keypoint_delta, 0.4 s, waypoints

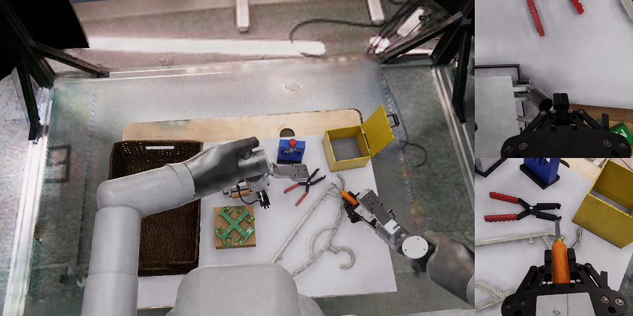R 296 1161 389, -46 50 73, 76 -21 62, 18. L 56 1177 403, 18 98 3, 21 -1 -98, 0. Camera 1238, -2 91 41, 100 2 0

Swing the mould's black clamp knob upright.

R431472510530516507499517487 L496491516499501502499501502
